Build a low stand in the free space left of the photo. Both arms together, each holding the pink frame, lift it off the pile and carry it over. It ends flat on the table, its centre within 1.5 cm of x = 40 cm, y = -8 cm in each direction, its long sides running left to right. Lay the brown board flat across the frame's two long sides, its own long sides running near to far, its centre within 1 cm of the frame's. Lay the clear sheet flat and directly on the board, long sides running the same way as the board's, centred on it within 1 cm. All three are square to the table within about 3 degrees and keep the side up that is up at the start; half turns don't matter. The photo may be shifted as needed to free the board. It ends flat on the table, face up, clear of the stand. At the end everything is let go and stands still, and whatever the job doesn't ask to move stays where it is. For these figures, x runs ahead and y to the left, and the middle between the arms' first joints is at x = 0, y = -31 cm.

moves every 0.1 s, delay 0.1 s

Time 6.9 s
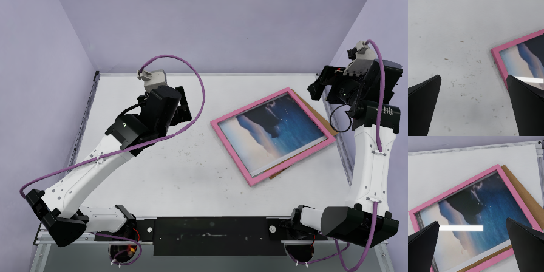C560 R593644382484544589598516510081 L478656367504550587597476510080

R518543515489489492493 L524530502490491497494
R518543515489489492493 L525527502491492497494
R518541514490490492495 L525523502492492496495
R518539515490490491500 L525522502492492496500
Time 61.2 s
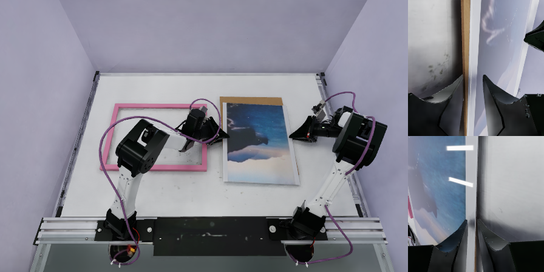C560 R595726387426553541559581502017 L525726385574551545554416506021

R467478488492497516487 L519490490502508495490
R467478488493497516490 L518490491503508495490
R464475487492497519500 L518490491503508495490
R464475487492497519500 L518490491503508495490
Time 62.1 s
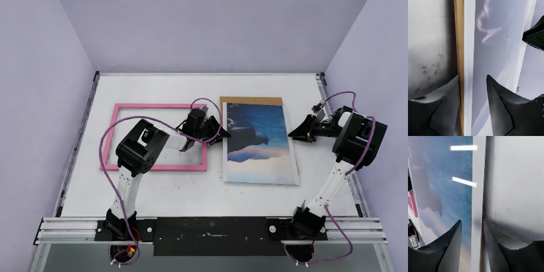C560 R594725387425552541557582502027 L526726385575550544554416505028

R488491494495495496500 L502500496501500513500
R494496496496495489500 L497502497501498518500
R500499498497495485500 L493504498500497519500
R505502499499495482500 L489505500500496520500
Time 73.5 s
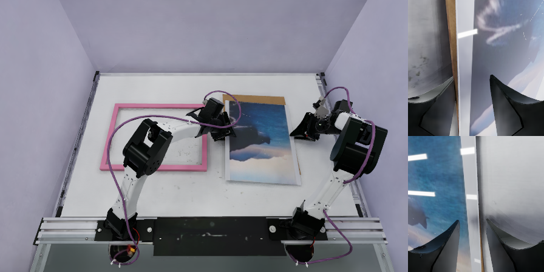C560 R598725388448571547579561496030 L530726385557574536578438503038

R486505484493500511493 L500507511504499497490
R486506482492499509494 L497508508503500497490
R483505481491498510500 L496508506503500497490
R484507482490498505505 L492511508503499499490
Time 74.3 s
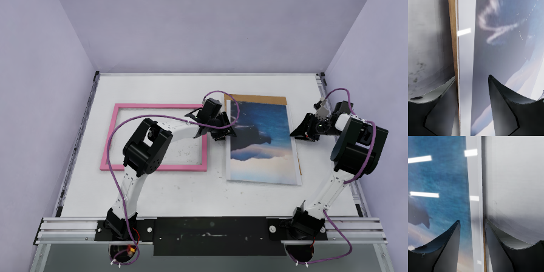C560 R597725387449572548580560496032 L531726386562570536575433502034

R481514478487499490505 L497506507503498499500
R480514477487499493500 L499504507503499498500
R479515476487500495500 L500502506503499497500
R477515475487500497500 L502500506504499496514
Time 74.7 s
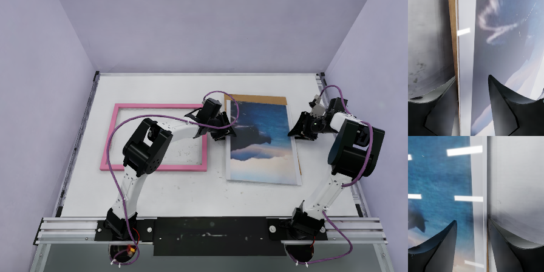C560 R596725387457577547586550496037 L531726386562570535574433502034

R476515475487499498500 L503499506504499495500
R476515475486499500500 L503500506504499496496
R477514475487499503500 L500503506503498498487
R477514475487499505500 L500503506503498498490
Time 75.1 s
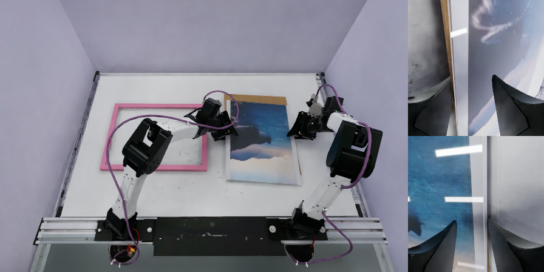C560 R596725387464581546590543495037 L531725386564568536573431501039

R477514475487499506500 L503499506503499497500
R477514475487499506500 L503499506503499497500
R477514475487499506500 L503499506503499497500
R477514474487499506500 L503499506503499497500
R477514474487499506500 L503499506503499497500
R479514475488499505500 L503499506504499498500
R481514477488500504500 L503499506504498498500
R485513479489501502500 L503498507504497499511
R490513482490502500500 L502498507504497501511
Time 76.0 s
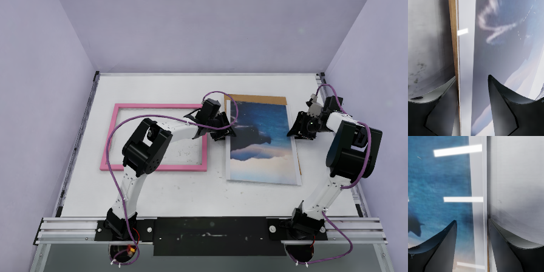C560 R596726387465581546590542495037 L531726386564568536573431501036

R493512484490503498500 L501499506504496504514
R496512485491503497500 L498502505503495507507
R498512486492503497500 L496504505503495512508
R499512486492503497500 L493506505503496515500
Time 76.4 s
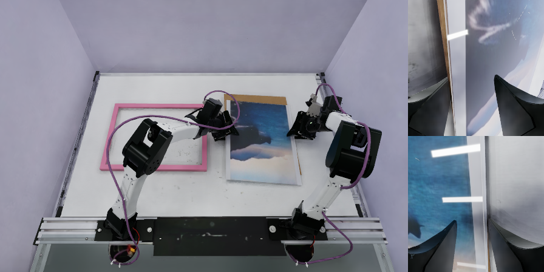C560 R596726388467582546591541493037 L532724386562569538574433501050

R499512486492503498500 L490507505502497518505
R500512486493503497500 L487509506502497519500
R501512486493502497500 L485509508501497517500
R501512486493502497500 L481510508501497516500
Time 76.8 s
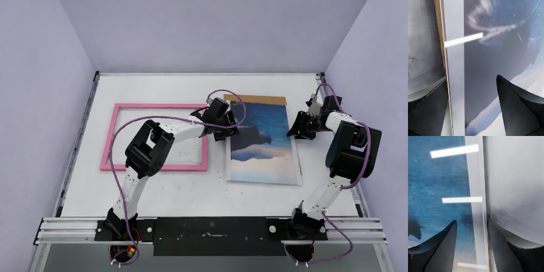C560 R596726388467582546591541492037 L532725385551577539583444501055

R501512486493502497500 L479509509501498513500
R501512486493502497500 L477509510501498511500
R501512486493502497500 L479509510502498509500
R501512486493502497500 L479509510502498509500
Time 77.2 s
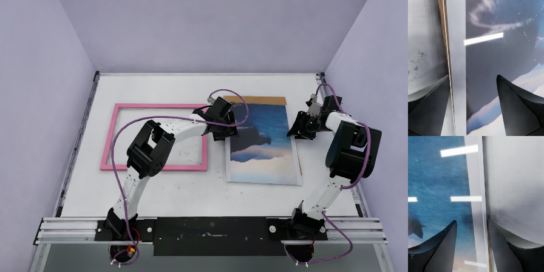C560 R596726388467582546591541492037 L530725385546580538587450500055

R501512486493502497500 L478509510501498509500
R501512486493502497500 L476509510501497509500
R501512486493502497500 L476510510501497509500
R501512486493502497500 L475510511501496509500
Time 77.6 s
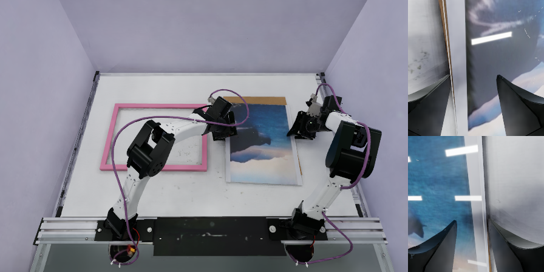C560 R596726388467582546591541492037 L530725385545581538588452499055

R501511486493502497500 L476510511501496508500
R501511486493502497500 L476510511501496508500
R501512486493502497500 L476509511501496508500
R501511486493502497500 L476509511501496508500
R502512486493502497500 L476510511501496508500
R502511486493502498500 L476510511501496508500
R501512486493502498500 L477509511501496508500
R501511486493502498500 L476509511501496508500
R500512485493501498500 L479508511501496506495
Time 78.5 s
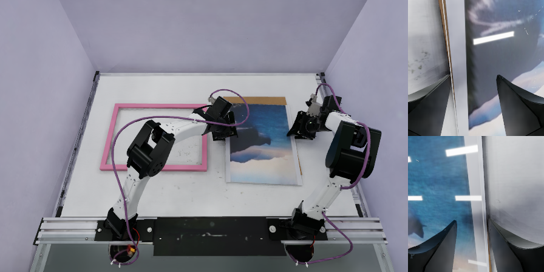C560 R596726388468583546591540492037 L530725384545581538588453498055

R498512485493501499500 L482507511500496503495
R494512483492501500500 L488506511500496498492
R490512480491500502500 L496503510500497491500
R486512479491500503500 L501502509500498487493
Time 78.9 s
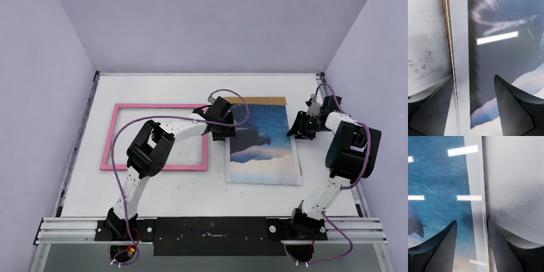C560 R596726388468583546591540492037 L528726384544581538588453498046

R482512477490499505500 L508500509500499483500
R479512475489499506500 L512499508500500483495
R476512474488498508500 L515497507501500482500
R474511474488498511500 L516497507502500486500
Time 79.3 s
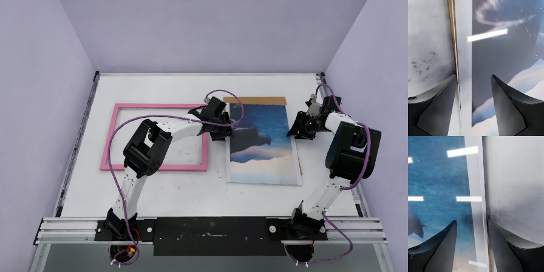C560 R596726388468582547591540492037 L528726385551578536584445500040

R473509474488498515500 L519497506503501488500
R474506475490498521500 L520499505503501494500
R476503477491498527500 L521502504503501498500
R477501478492498533495 L522504504503501503500
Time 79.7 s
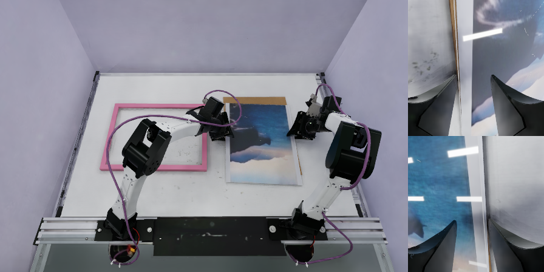C560 R596725388466581547590543492038 L528726385552577536583444500040

R476498480493497537495 L523507503503501507500
R476496481493496538494 L522508503503502507500
R475493483494496538500 L522509501503502506500
R474492484494496536495 L520505501503502499495
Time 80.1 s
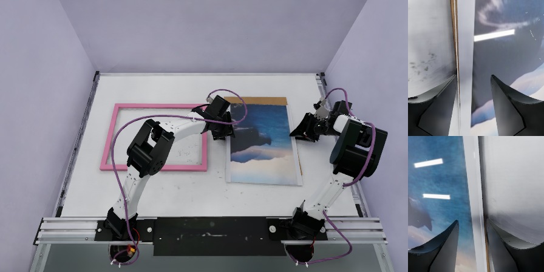C560 R598725387451572550580560492032 L528726385544583536588453501040

R473489484495495535500 L520503502503502492495
R472488485495495533495 L519499502502502485493
R471485486495495533500 L520495503503503479500
R469484486495495532500 L520493502502503476495
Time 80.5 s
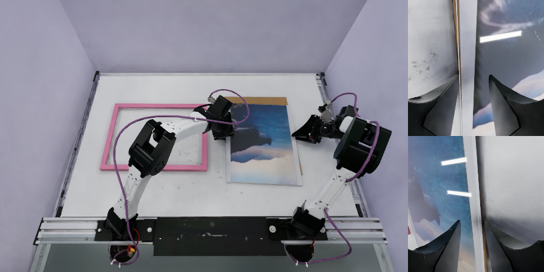C560 R600725387439561551568573493027 L528727385541583537590455500035

R466482487495496532500 L522491502501504475500
R464480487495496530500 L522492500501504477500
R461479487495495530500 L523493499501504478500
R459478486494495530500 L523493498501504480500
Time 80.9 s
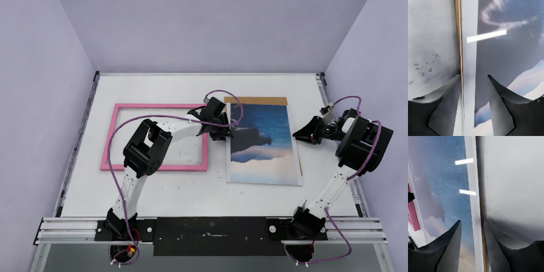C560 R600725387434554552560580494026 L527726385552577537583444499032

R457477486494495531500 L523494497501504481500
R456476486494495530500 L523494496500504482500
R456476486494495530500 L523495496501504484500
R456476486493494530500 L524495496501504486500
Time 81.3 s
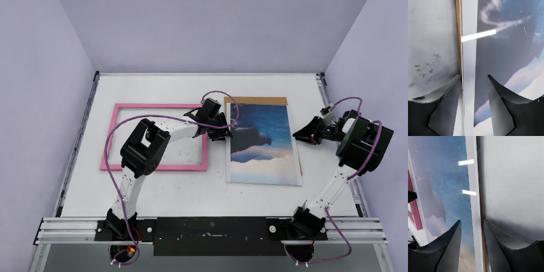C560 R600725387433552552559581495026 L527726385557574536579438500032

R456476486493494530500 L524495496501504487500
R456476486493495529500 L524495496501504488500
R456476486493494529500 L524495496502504488500
R456476486493494528500 L524495496502504488500
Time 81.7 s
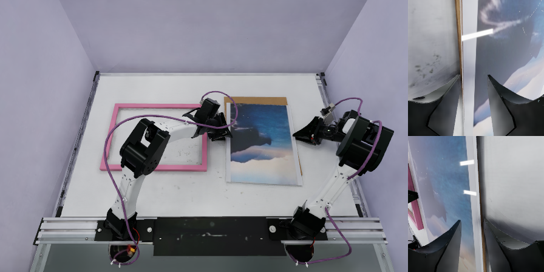C560 R600725387432551552558581495026 L527726385558573536578438500032

R456476486493494528500 L524495496502504488500
R456476486493494528500 L524495496502504489500
R456476486493494528500 L524495496501505489500
R456476486493494529500 L523495496501504487500
R456476486493495529500 L522495496501504485500
R457476486493495530500 L520495496501504480495
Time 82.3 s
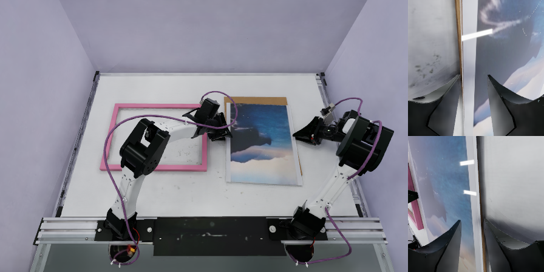C560 R600725387432551552558582495026 L527726385559572536578437500032

R457476487493495530500 L518495496501504477495
R458476487493495531500 L516495496501504474495
R458476487493495531500 L516494496501504473500
R458476487493495532500 L516494496502504474500
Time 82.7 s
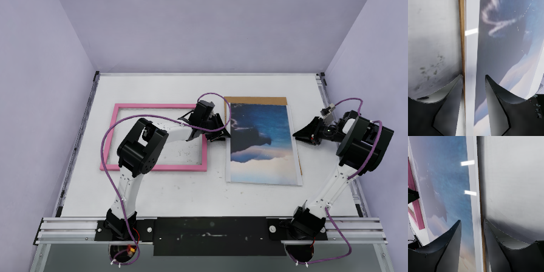C560 R600725387431550553556582495026 L526726385568564536568427501026

R458476487493495531500 L516494496502503477500
R458476487493495531495 L517495496502504481500
R459476488494495529495 L517495496502504485500
R459476488494495529500 L517496496502504489500
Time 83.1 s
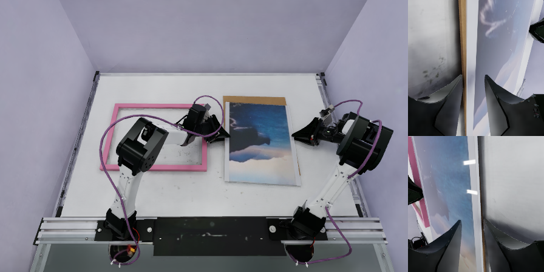C560 R599725386428546552551586495023 L526726385577552536555417502026

R458476488494495529500 L517496495502503491500
R461476489495496527500 L515496494502503493495
R466476490495497525500 L513496494502503494495
R466476491495497525500 L514496494502503494495
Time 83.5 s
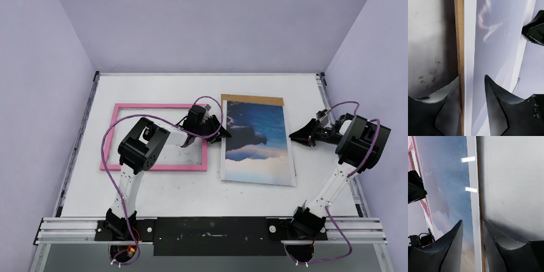C560 R595725386425542551546588495023 L527726385579550536553415502025

R465475490495496525500 L514496494502503494505
R465475490495496525500 L514496494502504494500
R465475489495495525500 L514496494502504494500
R465475489495495524500 L514496494502504495500
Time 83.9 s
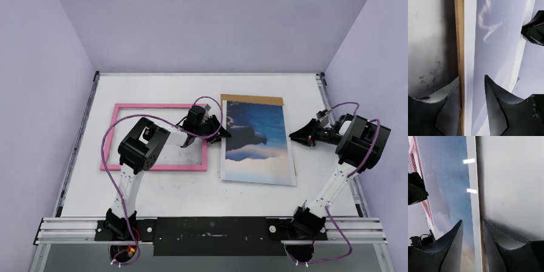C560 R595725386425541552545589495023 L527726385579549536552415502025

R465475488495495524500 L514496494502504495500
R465475489495495524500 L514496494502504495500
R465475488495495524500 L514496494502504495500
R465476488495495524500 L514496494502504495500
R465476488495495524500 L514496494502504495500
R465475489495495524500 L514496494502504495500
R465475489495495524500 L514496494502504495500
R467477489495495522500 L513496495502503495500
R470478490495495520500 L512497496503502496500
R476481492496496515500 L509497497503500497490
R482484494496496509500 L506497499503498498490
R490487497496496503504 L503498499503497500490
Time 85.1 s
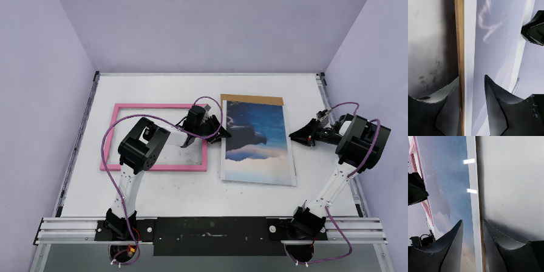C560 R595725386425541552546589495023 L527726385579549536552415502025

R498491499496497496500 L500499500503495501490
R503492501497497493507 L497497500503495503490
R507494503498497490500 L494494500502495505490
R507493504500497490507 L491489501503495507490
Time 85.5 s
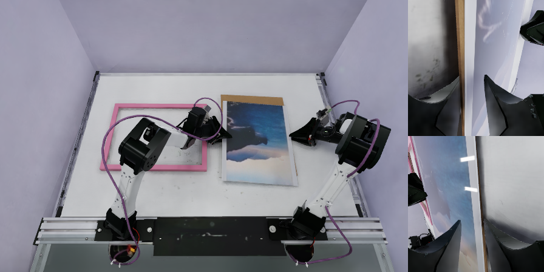C560 R596725386426545549548587493029 L528726384579549537551414503024

R508493505501497489500 L489485502503495509490
R502492506502497490506 L481482502503495510490
R496491507502497490500 L473481503503496511490
R483491508503497490506 L460481503503496511490
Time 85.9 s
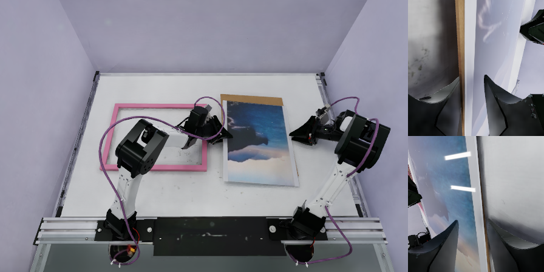C560 R596724386427549547552585492035 L528722383576553538556417504024

R470492508503498491500 L450483502503497512490
R468493506502499493500 L449488504503497511490
R463494505501500496500 L444490507503496511490
R463493508501502497500 L441493507503496510490
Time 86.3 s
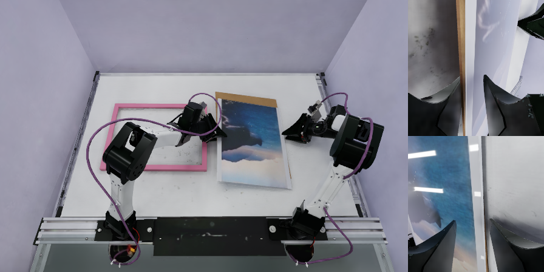C560 R586724387428554544558581495039 L519716381573557538560420503022

R465493507501503498500 L442495505503496510490
R460493506501502498500 L439497505503496510490
R458492507501502499500 L438499505503496509504
R462492507502503499500 L441501504503497509500
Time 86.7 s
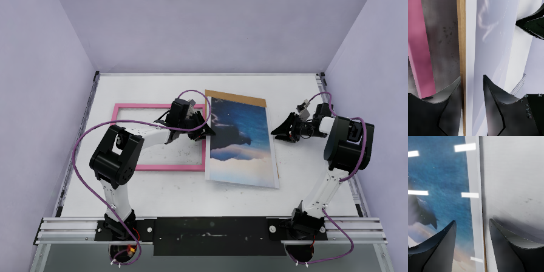C560 R575724388429555544560580495039 L508714381571559538562422504022

R459492506501503499500 L438503504503497508500
R459492506501503500500 L438503504503497507490
R461492506501503500500 L441503503503497506490
R459492506502503500500 L440502502504497506490
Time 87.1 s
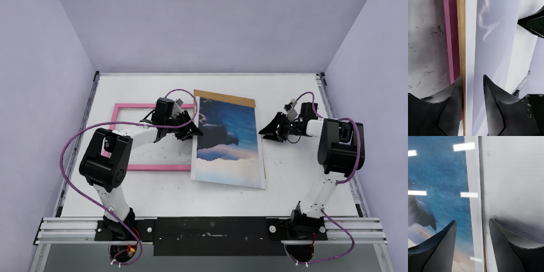C560 R562724388430556544560580495039 L495713380570560538564423504022

R458492505502504500500 L440503502504496506504
R461492505502504501500 L442504501503496506500
R459492504501503501500 L441503502503496507500
R458493505501503501500 L441502502504497506500
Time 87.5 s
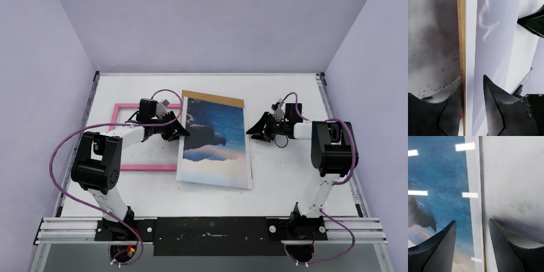C560 R549724388430556544561579495039 L482713380570560539564423504022

R465493505501503501500 L448501502504497506490
R470493505501503501500 L456501501504497505504
R477493506501503502500 L464501501504498505500
R485494506502503502500 L473504501503498504500
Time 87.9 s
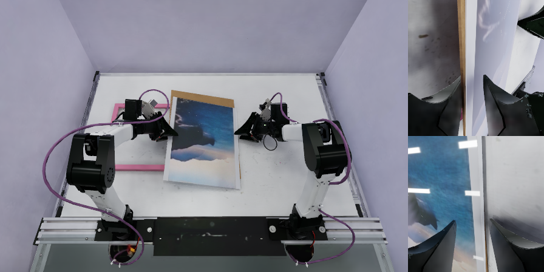C560 R537724387429557542561579495039 L471714380570560539563423504022

R489494505502502502500 L478506501503498503500
R493496504 L481511502503497501506
R494497502 L482516502503497500500
R495498502 L483521503503496498500
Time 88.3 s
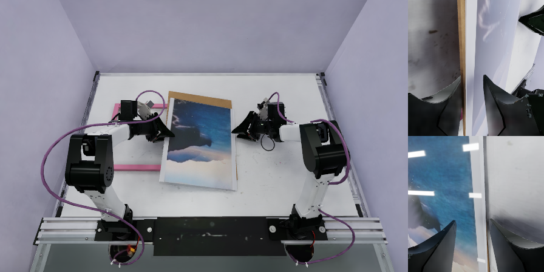C560 R535723389430556544560580495039 L467715378571559538562422504022

R496498501 L484524505502496497500
R496498501 L485524506502496497500
R496499501 L486522507502496497500
R497499501 L487519507502496499500
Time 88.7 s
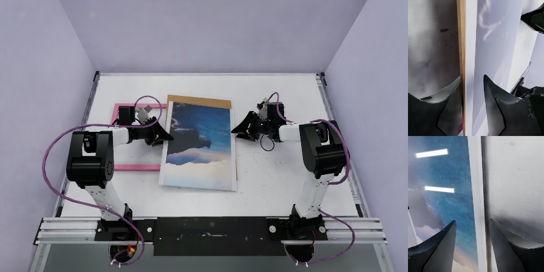C560 R534723389430556545560580495039 L466719378575554538557418504023

R496498501 L487519506502495500500
R497499501 L487519506501495501500
R497499501 L486520505501495501500
R497499501 L486520506501495502500
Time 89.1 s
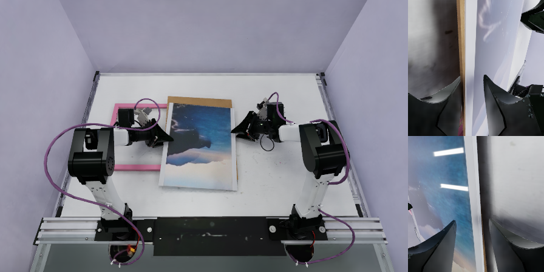C560 R534723389430556545560580495039 L467722378578549538552415503023

R497499501 L486521505501494502500
R497499501 L486521505501494503500
R497499501 L486519505501494504500
R498500500 L486517505501494505500
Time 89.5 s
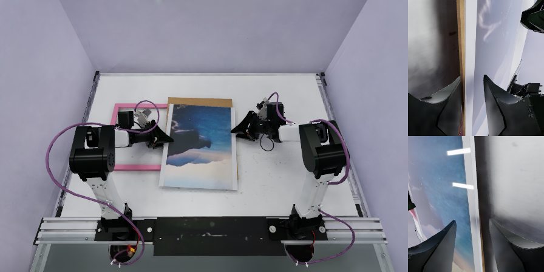C560 R534723389430555545560580495039 L467724378580546538548413503023

L485516505501494506500
L485516505501494507500
L486516505500494507500
L486516505500494507500
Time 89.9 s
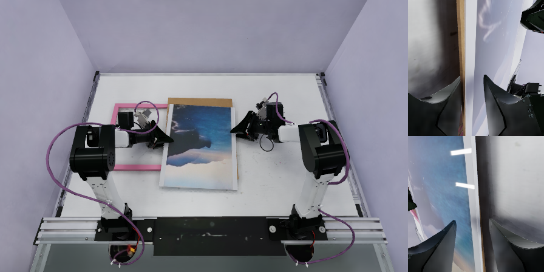C560 R533723389430555545559580495039 L467724378581546538548412503023

L485516505500494507500
L485516505500494507500
R498501500 L485516505500494507500
R497501500499499501500 L485516505500494507500
R494502500 L485516505501494507500
R491501500500500502500 L486515505501494506500
R489500500 L486515505500494506500
R487499501501500503500 L487513506500495506500
R492499501 L487513506500495506500
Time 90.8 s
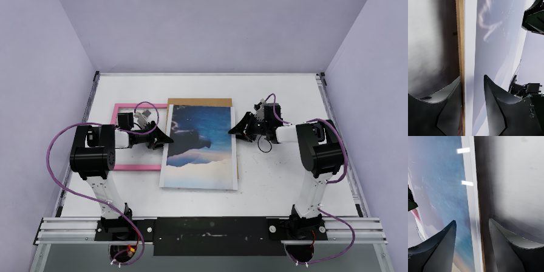C560 R530724388428554544558581495039 L466724378580546538548412503023

R494500502501500502496 L487512506500495507490
R495500502 L487511506501495507490
R496500502501500502490 L488510506501495508490
R497501501500500501492 L489509506501495508490
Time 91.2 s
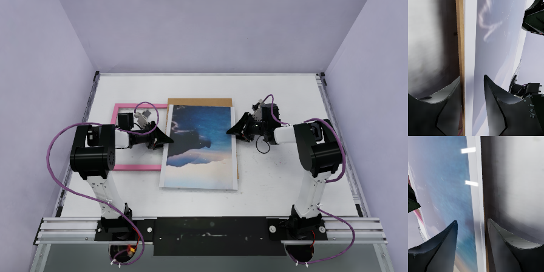C560 R528724388428553545557582496034 L466725378581546538548412503024

R499500501500500501483 L489507506501495508490
R500498501501500501487 L490506507502496508490
R500497501502500501480 L491505507502496508490
R501497502501500501481 L491504508502496508490
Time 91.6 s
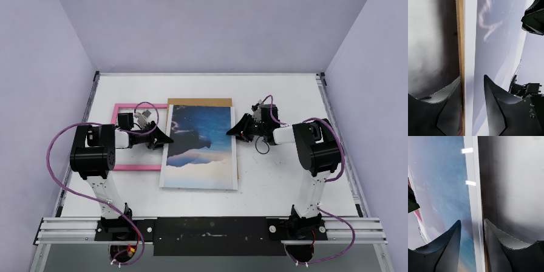C560 R528725388428552545557582495027 L466725378580546538548412503024

R501497502501500501474 L492503507502496508490
R501497502500500501474 L492503508503496508490
R501497501500500501474 L492503508503496508490
R501497501 L492502508503496508490
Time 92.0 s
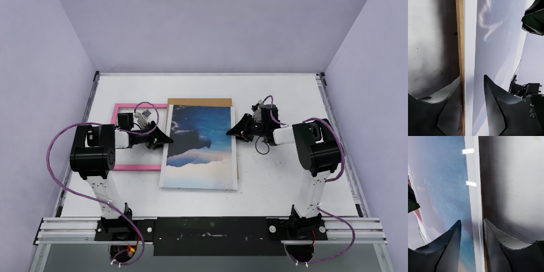C560 R528725388428552545557582496027 L466725378580546538548412503024

R501497501 L492503508503496508490
R501497501 L492503508503496508490
R500497501 L492502508503496508490
R500497501 L492502508503496508490
R499498500 L492502508503496508490
R499497500 L492502508503496508490
R499497500 L492502508503496508490
R499498500 L492503508503496508490
R500498501 L492503508503496508490
R500497501 L493504508503496507490
R500497501 L493504509503496507490
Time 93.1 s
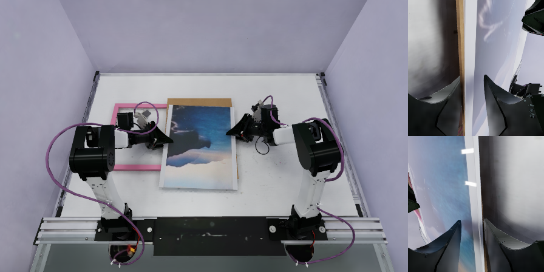C560 R528725388427552545556583496027 L466724377580547538549413504024

R500497501 L493504509503497507490
R500497501 L493504509503497507490
R500497501 L493504509503497506490
R500497501 L493504509503496506490
R500497501 L493504509503497506490
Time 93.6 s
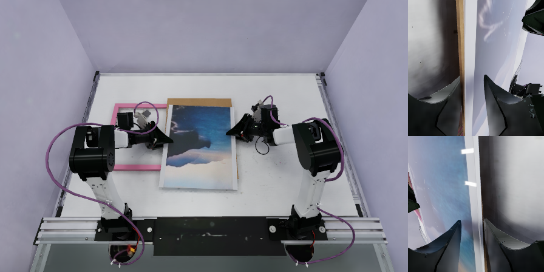C560 R528725388427552545556583496027 L466724377580547538549413504024

R500498501 L493504509503496506490
R500497501 L493504509503496506490
R500497501 L493504509503497506490
R500498501 L493504509503497506490
R500498501 L493504509503496506490
R500498501 L493504509503496506490
R500497501 L493504509503496506490
R500495501501499500490 L493502509503496506490
R499492502 L494499508504496507490
R498484503502497500490 L494492508504496507490
R498477505503495500490 L495485507505496507490
R496469506503494499490 L495479507506496506490
R495463507505493499490 L495475508508496506490
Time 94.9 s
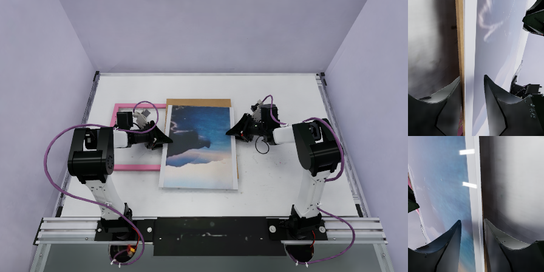C560 R528724388426552543555583495027 L465722376578549538551414507024

R487460508507493499490 L487474510509497505490
R479458508508494499490 L479474512511498504490
R467462508508495499490 L466479513511499503490
R457464509509497499490 L455482515511500503490
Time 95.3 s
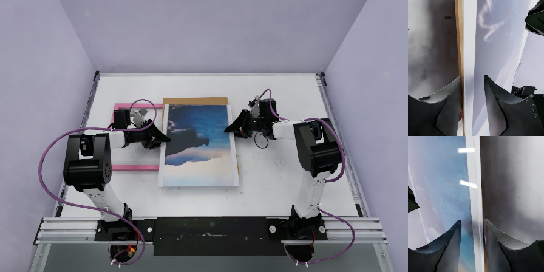C560 R524719389424553538556583496027 L462717375576552540552416512025

R462467509509498500490 L459484517512501503490
R460471509507499501490 L457487517512502504490
R459476509506499502490 L456491517512502504490
R460478509506499502490 L457494518511502504490
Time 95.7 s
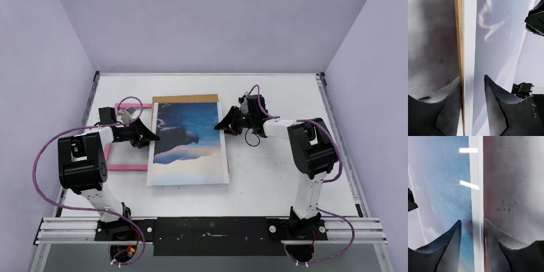C560 R512715390425553539557582499026 L451714375576551541552415511025

R456481510506499502490 L453497517511501504490
R454483509505499502490 L451499516510501504490
R457482510506499502490 L454498517511501504490
R455483510506499503490 L452499517511501504490
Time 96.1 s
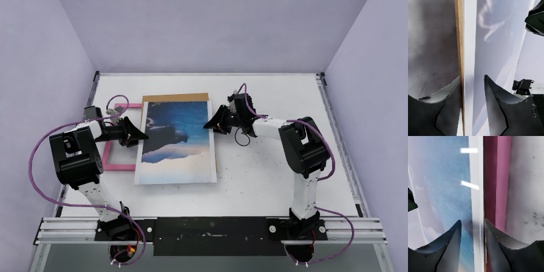C560 R502715390425553539557582499026 L440714376576551541551415511025

R455484510506499503490 L453500517511501504490
R459487510506499503490 L456503517510501504490
R464489510506499503490 L461506517511501504490
R471491508506499503490 L468508516511501504490
